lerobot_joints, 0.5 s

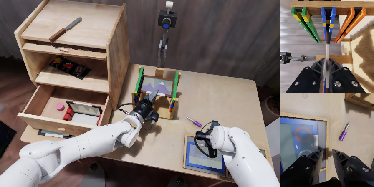R joints -80 -29 65 -104 -28 27 64, 422 -337 56, 34 -1 -94, 94 -3 34, 25. L joints 52 -72 -13 -71 35 28 22, 580 -70 139, 90 -43 0, 0 0 -100, 6. Camera 84 -72 861, 55 9 -83, 15 -99 0
{"right_j1.pos": -80.1, "right_j2.pos": -28.8, "right_j3.pos": 64.7, "right_j4.pos": -104.4, "right_j5.pos": -28.3, "right_j6.pos": 27.1, "right_j7.pos": 63.6, "right_grip.pos": 29, "left_j1.pos": 51.5, "left_j2.pos": -72.5, "left_j3.pos": -13.0, "left_j4.pos": -71.0, "left_j5.pos": 35.2, "left_j6.pos": 28.2, "left_j7.pos": 21.7, "left_grip.pos": 7}

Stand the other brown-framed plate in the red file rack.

{"right_j1.pos": -80.1, "right_j2.pos": -28.8, "right_j3.pos": 64.7, "right_j4.pos": -104.4, "right_j5.pos": -28.3, "right_j6.pos": 27.1, "right_j7.pos": 63.6, "right_grip.pos": 28, "left_j1.pos": 56.8, "left_j2.pos": -66.1, "left_j3.pos": -10.4, "left_j4.pos": -85.3, "left_j5.pos": 37.9, "left_j6.pos": 36.8, "left_j7.pos": 21.5, "left_grip.pos": 0}
